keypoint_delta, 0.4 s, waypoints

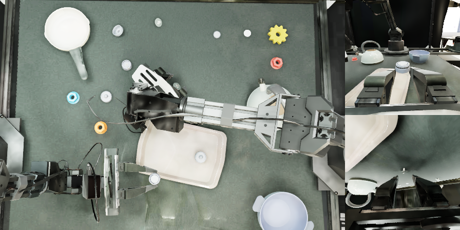R 35 825 177, 39 85 35, -70 3 71, 38. L -24 761 -62, 100 -8 0, 0 0 -100, 24. Camera 856, 3 99 11, 100 -3 0

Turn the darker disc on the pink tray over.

R501519493502500501495499507 L500500500500500509500500491
